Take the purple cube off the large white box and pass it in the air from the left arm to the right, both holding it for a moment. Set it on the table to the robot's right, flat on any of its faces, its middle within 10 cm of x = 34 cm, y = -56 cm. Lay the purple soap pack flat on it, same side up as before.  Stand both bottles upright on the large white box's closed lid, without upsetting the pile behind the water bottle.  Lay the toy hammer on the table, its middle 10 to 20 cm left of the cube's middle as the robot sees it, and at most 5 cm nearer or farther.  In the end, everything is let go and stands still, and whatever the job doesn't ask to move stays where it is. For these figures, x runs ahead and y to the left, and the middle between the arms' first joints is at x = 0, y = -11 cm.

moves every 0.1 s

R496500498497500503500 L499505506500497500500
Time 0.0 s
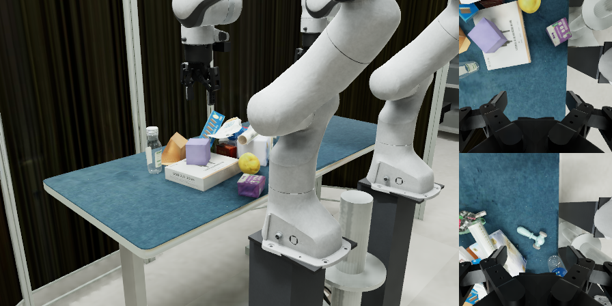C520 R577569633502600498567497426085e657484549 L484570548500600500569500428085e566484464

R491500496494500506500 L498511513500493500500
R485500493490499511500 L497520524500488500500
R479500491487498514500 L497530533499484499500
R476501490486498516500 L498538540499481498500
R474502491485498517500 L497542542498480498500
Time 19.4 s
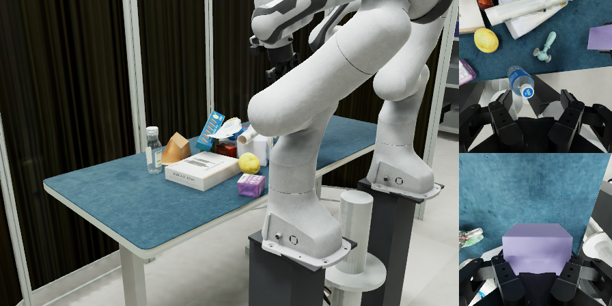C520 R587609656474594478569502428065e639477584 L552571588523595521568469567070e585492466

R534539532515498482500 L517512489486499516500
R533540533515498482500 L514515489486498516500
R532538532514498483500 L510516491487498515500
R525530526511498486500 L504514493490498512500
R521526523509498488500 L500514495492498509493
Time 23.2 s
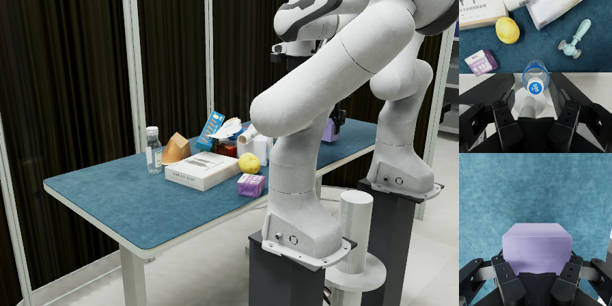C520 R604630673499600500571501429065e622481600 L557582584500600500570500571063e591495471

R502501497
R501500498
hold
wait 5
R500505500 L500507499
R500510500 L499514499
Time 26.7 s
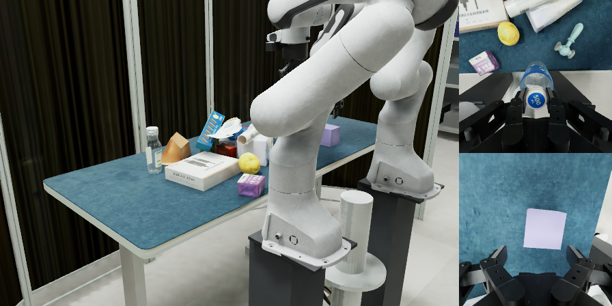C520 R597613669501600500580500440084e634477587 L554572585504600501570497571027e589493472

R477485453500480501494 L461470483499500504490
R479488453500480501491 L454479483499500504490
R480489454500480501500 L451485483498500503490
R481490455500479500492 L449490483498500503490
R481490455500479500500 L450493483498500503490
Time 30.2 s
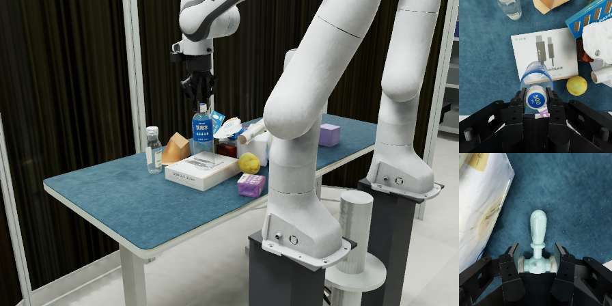C520 R562627627500600500597500525051e623477585 L482580574502600501571498571027e564479495

R503500494 L496496496498500502490
R503499497 L498496497
R503498499 L499496499
R502497501 L499496499
R501497501 L500496500
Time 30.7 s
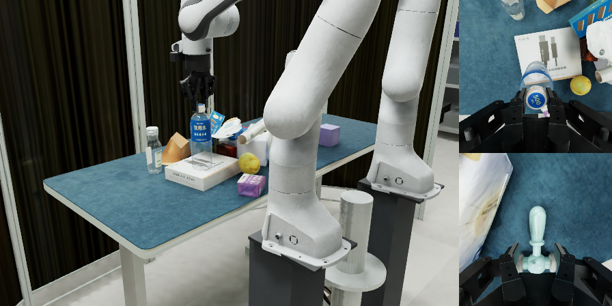C520 R563627626501600500597500525051e623477585 L481580573500600500571500570027e564479495

R500497500 L501497500
R499497499 L502497500
R499497499 L502498500
R500497499 L502498500
R500497499 L503499499
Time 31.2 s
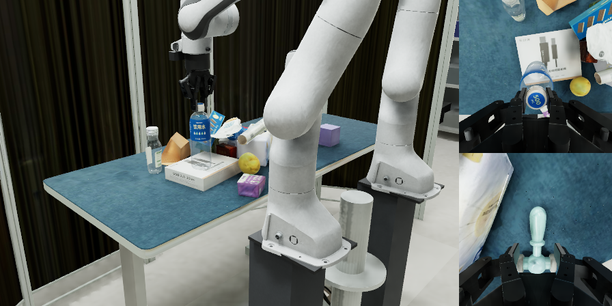C520 R563627626500600500597500525051e624477585 L481579573500600500570500571027e564479495

R501498499 L503499499
R501498499 L503499499
L503499499
L502499499
hold
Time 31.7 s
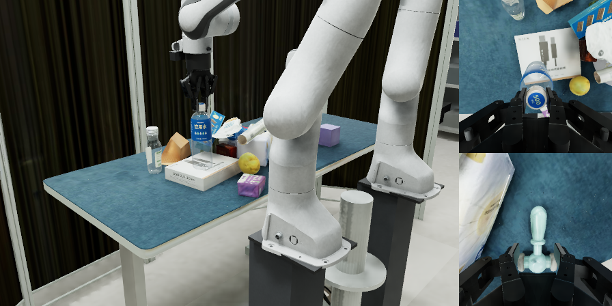C520 R563626625499600500597501525051e625477584 L482579573500600500570500571027e564479494

hold
hold
hold
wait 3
R500508501 L499504500
R500515501500501500500 L498507500
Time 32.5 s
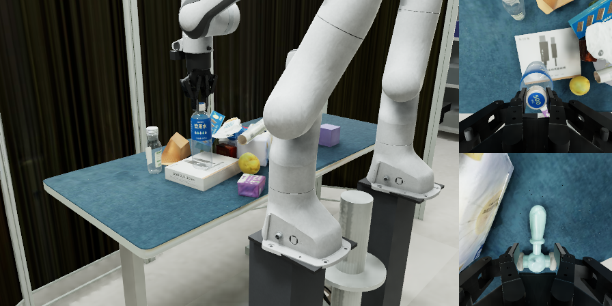C520 R563627625500600500597500525051e624477584 L482578573500600500570500571027e564479494

R500524501 L498510500
R500533501 L497514500
R500536502 L497514500
R500537502 L496513501
R499530503 L495511503
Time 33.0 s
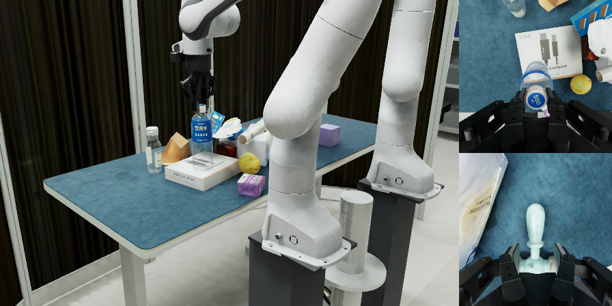C520 R565633625498600499597502525051e619478586 L482580572501600499570500571027e564479494

R497522503 L495510504
R495516503501500498483 L495509504
R493513504501500499483 L495509504
R492511504501500499486 L496510504501501500539
R492511504 L498509504500501500539
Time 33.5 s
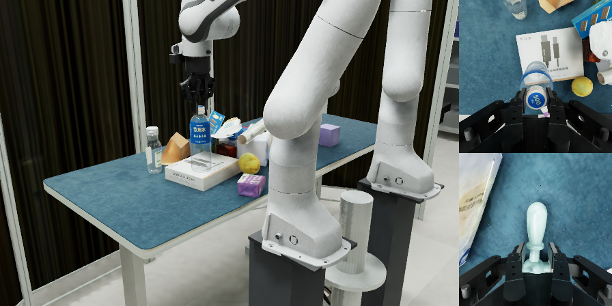C520 R565635625499600499597501525034e615479587 L481581572500600500570500571032e564479494

R493510504501501499493 L499506503500501500539
R493510504501501499493 L500503503500501500530
R494508503501501499487 L500493502500500500517
R496507502501501499493 L500484501500500500505
R496505502501501499474 L496472504
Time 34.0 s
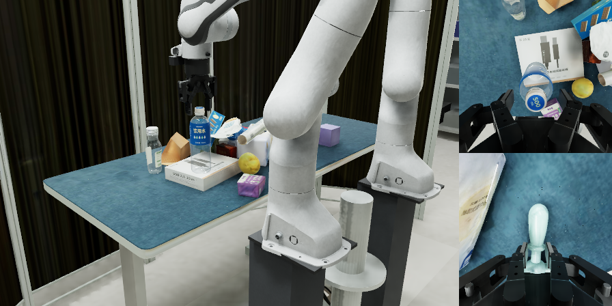C520 R564634625499600499597501525026e615479587 L481582573500600500570500571066e562478495

R497503502501501499475 L492461505
R497500502501501499475 L481462509
R498496502 L471468512
R499487503 L464480515
R501478504 L460492519499499497500
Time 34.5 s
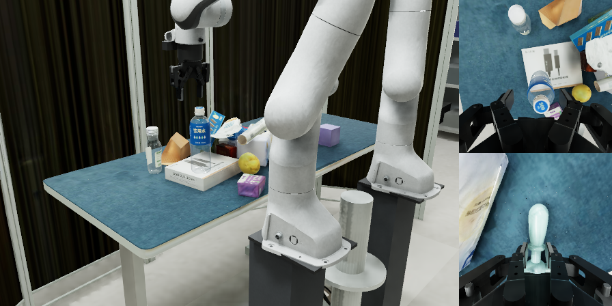C520 R564634625499600500597501526026e616479587 L473572577496600501571502570066e558478496

R506473509 L458500522499499495500
R510470515 L457503525499499495500
R516475521 L456503528499499496500
R521482526 L456502529500499497500
R523490528 L457503530
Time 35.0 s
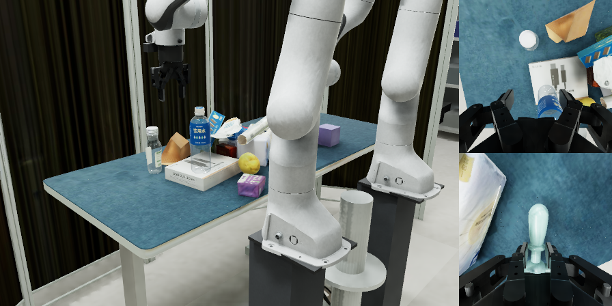C520 R566626631499600499597501524026e626477585 L458574584498600499571502570066e540477502

R525497529 L457504529
R525501528 L458509527
R524504529 L459513526
R522507529 L464520523
R520511529 L469524519
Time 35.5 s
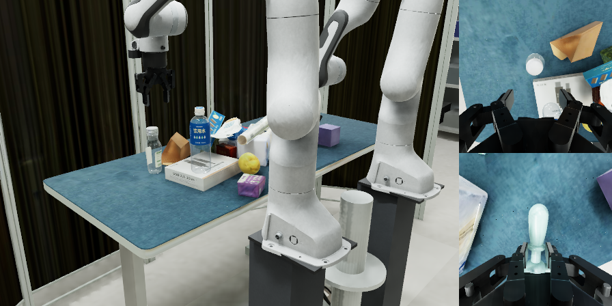C520 R574625639498600499597502524026e628477586 L445581592499600499571501570066e521480506

R516511523 L478519514
R512517520 L485518510
R509520517 L489514506
R507522515 L492511504
R507522515501500497490 L493509503
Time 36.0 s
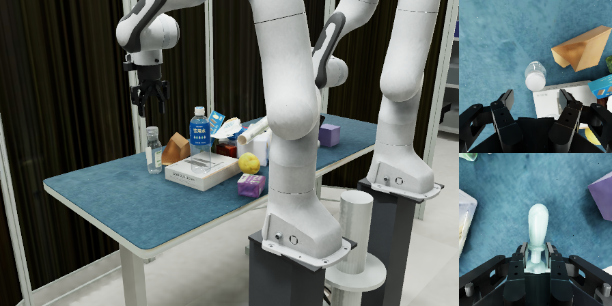C520 R577628643497600499597503525026e626477588 L441590594501600500571500570066e512484509

R506519514501500497490 L494506502
R505517512501501497490 L494505501
R503515510 L495504500
R502514509 L495505499
R502514508 L495505499
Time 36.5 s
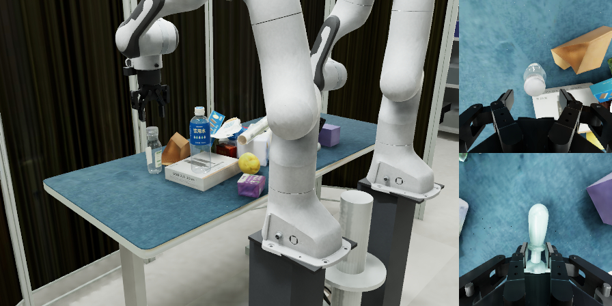C520 R578631645498600499597502524026e622478590 L440594595501600500571499570066e510485509

R501514507 L496506498
R500513506 L496504498
R500511506 L496501498
R500510506 L496499497
R499509506 L496497497
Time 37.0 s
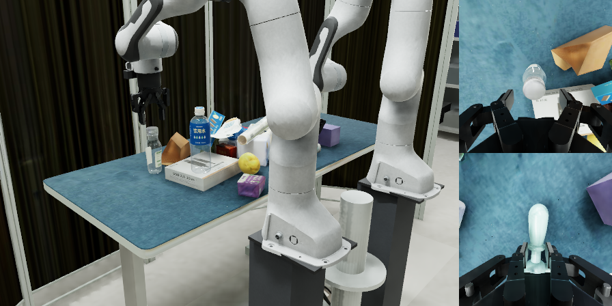C520 R578632645499600499597502524026e620479591 L440596596501600500571499570066e508486510

R499509506 L496496497
R500509505 L496496497
R501507504 L497496497
R501505503 L498496498
R501501502 L499495499
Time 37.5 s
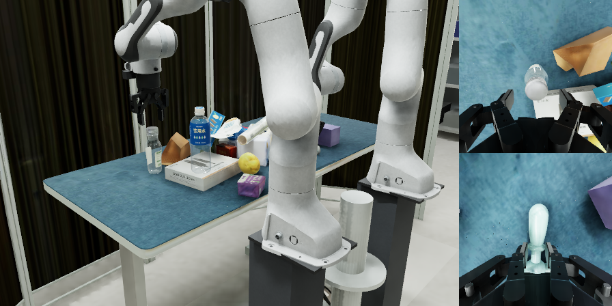C520 R578634646500600500597500524026e616480593 L439596595501600500571499571066e508486510

L499495499
L499495499
R501499499 L500495499
R501499499 L500496498
R501499499 L501498498
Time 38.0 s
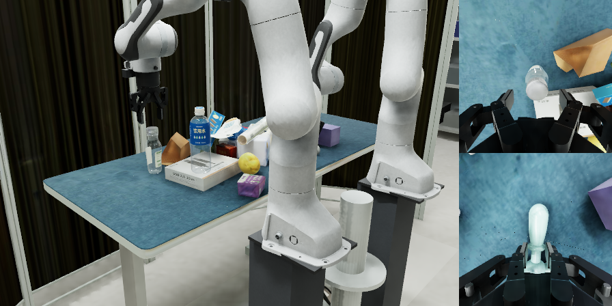C520 R578634647500600500597500524026e616480593 L439595595500600500570500571066e509486510

R501499499 L501499498
R501499498 L502501498
R500499498 L502501498
R500499498 L502501498
R500499498 L502501499
R500499498 L502501499
R500499498
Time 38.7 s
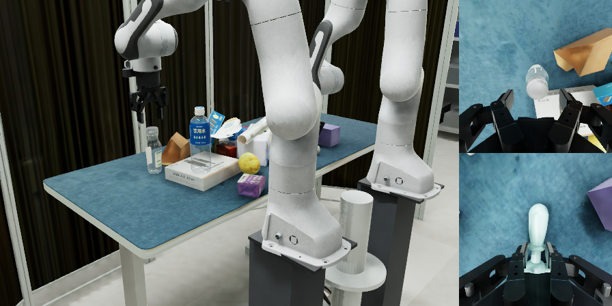C520 R578634647500600500597500524026e616480593 L439595595500600500571500571066e509485510

R500499498
R500499498
R500501498 L500503500
R500504498 L500506500
R500507498 L501513500
R501510498 L501520501
R502511499 L500523502
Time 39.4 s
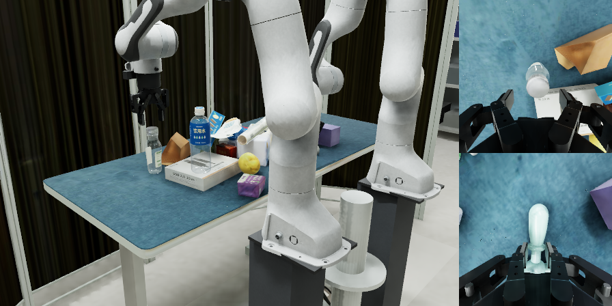C520 R578634647498600500597502524026e616480593 L440597594501600498571501571066e509486510

R503511499 L498525505
R503511499 L497524507
R503511499 L496523508
R503511499 L496520508
R503511499 L495518508
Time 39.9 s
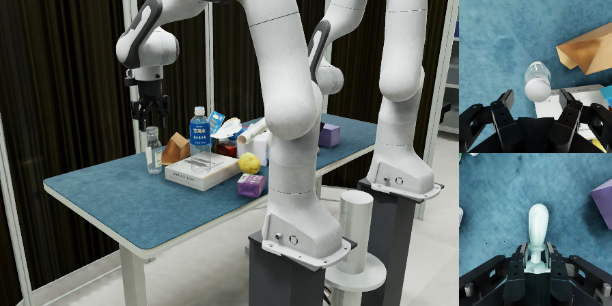C520 R578634647498600500597502524026e615480593 L441602593501600498571501571066e507487511

R503512499500499498527 L495514508
R503512499500499498527 L495511508
R503512499500499497527 L496510508502500501478
R503511500501500497517 L496510508502500501478
R502500502501500498506 L497509507502500500479
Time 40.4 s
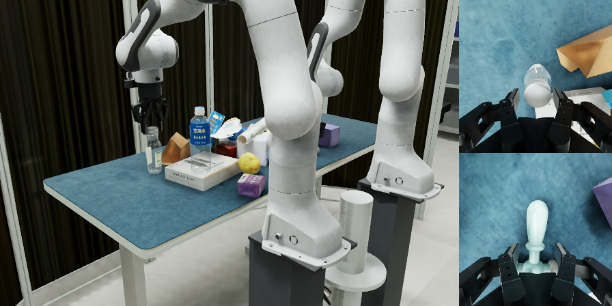C520 R579637646499600499597501525052e614481594 L440604594500600499571501571047e506487511

R500488503 L498507505501500499494
R498470503 L498503503501500500493
R497455503 L497500503501500500493
R495443500 L497497503501500500486
R494434497499502503500 L497496502501500500493
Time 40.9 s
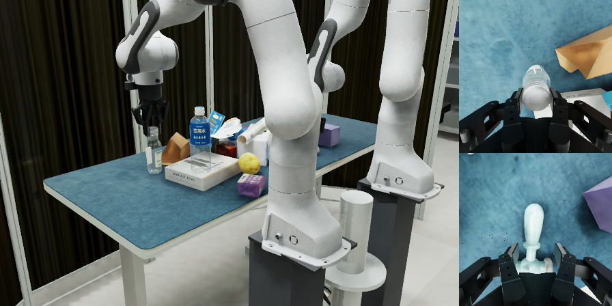C520 R579631647503600500597497526052e620479592 L440605594500600499571500571037e505488511

R492433491500504503500 L497494502501500500463
R493436486500506503500 L498492502501500500464
R490444478501508502500 L498490502501500500464
R488453470501508501500 L498487502
R486464463501508501500 L498483502
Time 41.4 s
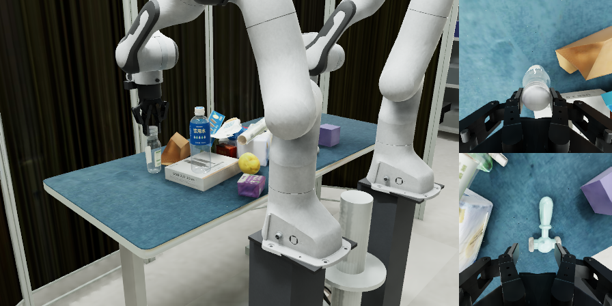C520 R572614641500600499598500519052e637476581 L440605595500600500571500571036e505488511

R486472459502508500500 L499479501
R486480457501508500500 L500475500
R485483455501508500500 L502473498
R483485454501508501500 L504471497
R482486454500509501500 L506471497
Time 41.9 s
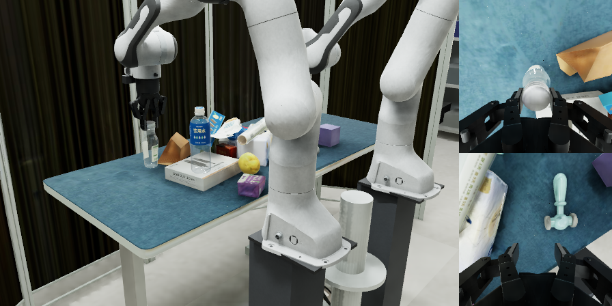C520 R564611627501600500599498511052e641476576 L438600595498600500570501571036e507487511

R482486453500509502500 L507471498
R482485454499509502500 L508472498
R482485454499509502500 L509472499500501497490
R482485455499510501500 L509472499500502497490
R482485456500510501500 L516472500500502497490
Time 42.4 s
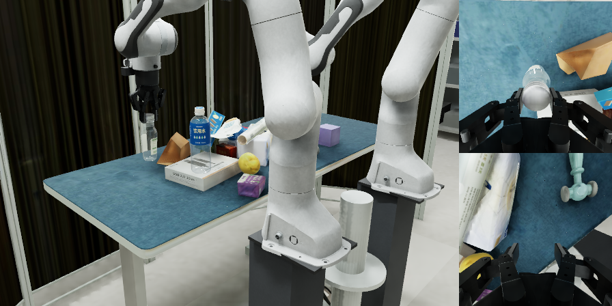C520 R555610611501600500600499502052e640476574 L438593595497600499569502573036e510485510

R481485457500509501500 L522473500500503497490
R480485458500509501500 L529477500500503497490
R478485459500509501500 L533480498500503497490
R476485460500510501508 L536485496500503497490
R475487461500510500508 L538490493500502497490
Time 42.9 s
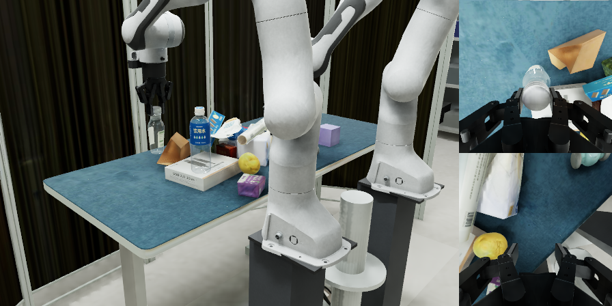C520 R548609595499600501600501493057e639476572 L444588597498600500569501572036e515483510

R474489461499509500511 L538492492500502498490
R473492461499509499500 L538493492
R471495461499509499507 L538493493
R470496461499510498500 L537493494
R469497461499510498507 L536493494
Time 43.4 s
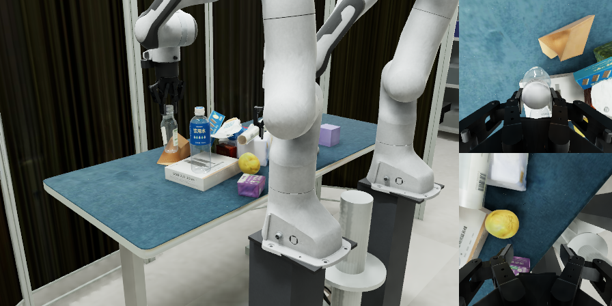C520 R539607581498600501599502484068e635476570 L455588597500600499571501571035e522481508

R469497461499510498500 L535493495
R469497461499510498508 L535494495
R469497461499509499500 L535494495
R469500462499509499508 L535495495
R470504463499509499500 L535495495
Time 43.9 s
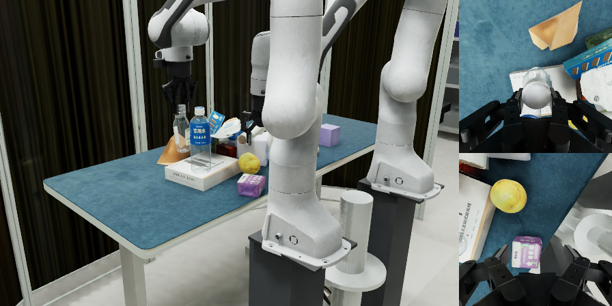C520 R530609565499600500597501475079e624477570 L465588597500600499571501570035e528479507

R471512467500510499507 L534497495
R473517472500509499500 L533499495
R478515482501507499500 L526499495
R482517491502505500500 L521501495
R485516498503503500500 L517502495
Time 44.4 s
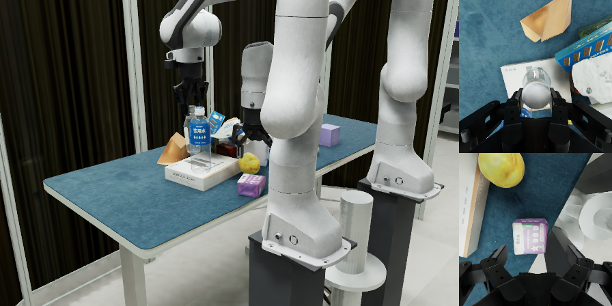C520 R524616555501600497595499468084e612479571 L473589597500600498571501570035e533478506

R487514500503502501500 L516502495
R489512501503502501500 L515502496
R489507501503502501500 L514501496
R490504502503501501500 L512499496
R491502504503501501500 L510499497
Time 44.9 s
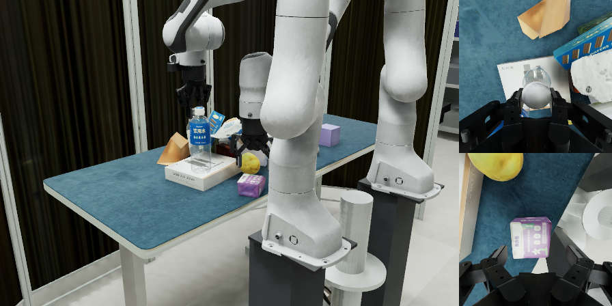C520 R523623553501600497594498467084e606481573 L475591597500600498571501570035e534478506

R491502505504501501500 L509498497
R491502505504501501500 L509498497
R491503505504501501500 L509499497
R491502506503501501500 L509499497
R491499506503501501500 L509498497
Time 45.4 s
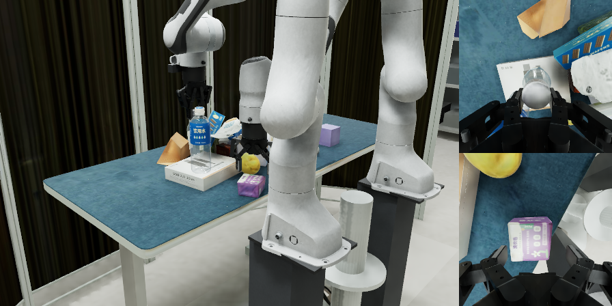C520 R523626553501600497594498467084e603482573 L476592597500600499571501570035e534478506

R491496507503501501500 L508497497
R491494508503501501500 L508497497
R491493508503501501500 L508496497
R491493508504501501500 L508496497
R493494507503501501500 L507496497
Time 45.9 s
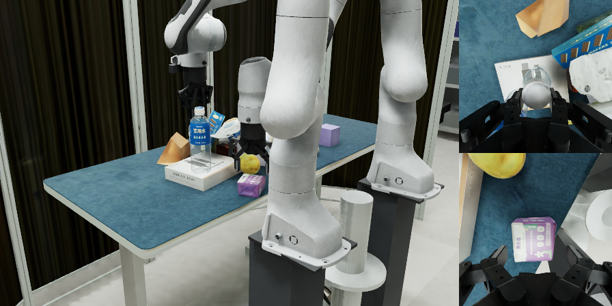C520 R521625554500600498594499466084e602482573 L477592597500600499571500571035e534478506

R496496505 L504497497
R500497502 L501497497
R502498501 L499499498
R502499500 L497500499
R502499500 L497501500
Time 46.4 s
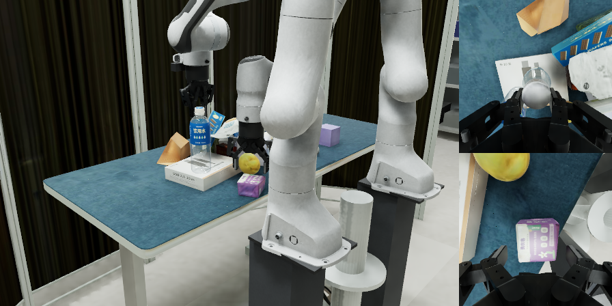C520 R520625554500600500594500466084e602482573 L478591596499600500570501571035e537477505

L498502501
L499502502
L500502502
L500502502
L500502502
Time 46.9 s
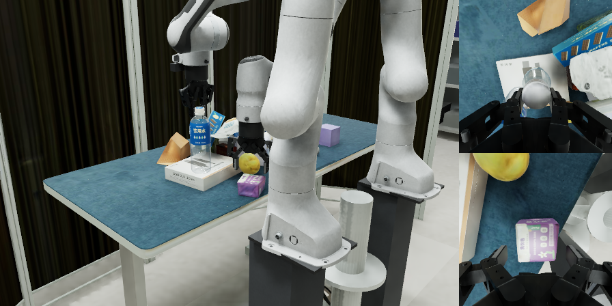C520 R520625554500600500594500466084e602482573 L478591595499600500570501571035e537477505

L500502502
L500502502
R501504501500498500500 L500505502
R501510501500497500500 L500508502
R501521501500497500500 L500511502
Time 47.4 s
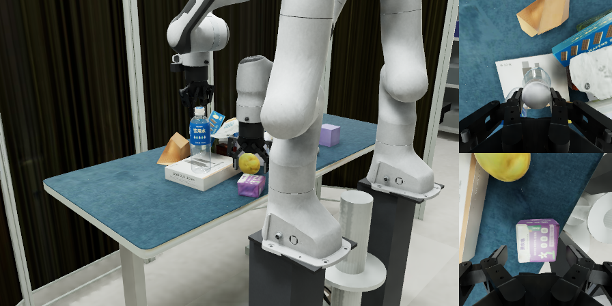C520 R520625555500600500594500467084e601482573 L478591596499600500571501571035e537477505

R501532501 L499513502
R501537499 L499511502
R500538497 L499508502
R500533496 L498505501
R498527496 L498503501
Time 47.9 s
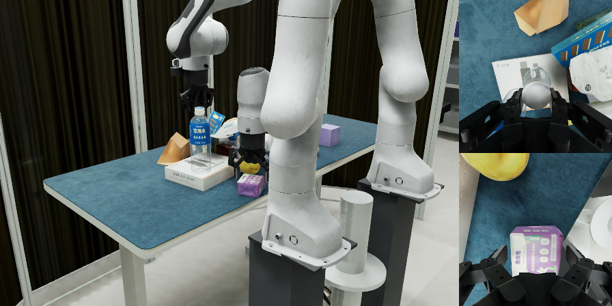C520 R522634556501600501595499468084e595485574 L478594596501600500571499571035e535478506

R497518496 L498502501
R495513496 L498501500
R494509496 L498501500499500500535
R494507496 L499501501500499500535
R494507496 L499501501500499500535
